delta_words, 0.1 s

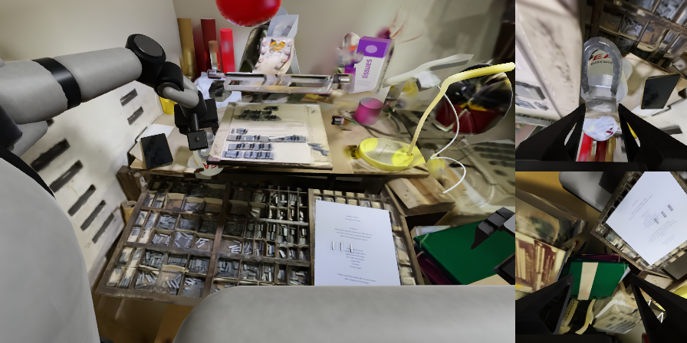R 425 400 157, 1 100 0, -49 0 87, 89. L -150 388 521, 2 95 30, -98 7 -17, 52. Base. Camera 522, 0 72 69, 100 0 0

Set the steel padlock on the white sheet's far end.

R right 0 tipaway 0 L left 2 down 4 near 3 tipleft 1 open 1 B500500500
